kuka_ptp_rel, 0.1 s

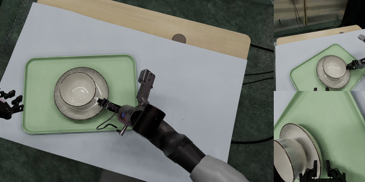R joints 33 -8 -73 -55 114 11 -35, 349 245 31, 20 60 -78, -17 -76 -63, 20. L joints 48 30 -52 -110 -23 31 -57, 270 460 212, 70 -30 -65, -32 -94 10, 20. Camera 151 82 1076, 25 7 -96, 27 -96 0

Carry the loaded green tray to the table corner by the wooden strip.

R: PTP_REL {A1 0.66, A2 0.63, A3 -1.10, A4 -0.93, A5 1.07, A6 -0.67, A7 -0.19}
R: GRIP(20.3)
L: PTP_REL {A1 -0.55, A2 0.77, A3 0.51, A4 1.00, A5 -0.26, A6 1.47, A7 0.10}
L: GRIP(19.9)
